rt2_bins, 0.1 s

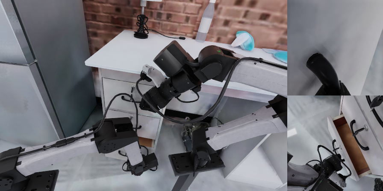R 132 -114 -70, 44 43 -79, 71 -71 1, 72. L 206 -82 -554, 74 5 -67, -66 24 -71, 8. Camera -244 4 248, 78 -20 -60, -19 -98 9

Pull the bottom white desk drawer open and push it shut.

0 128 128 127 128 128 128 59 137 125 128 128 128 128 255
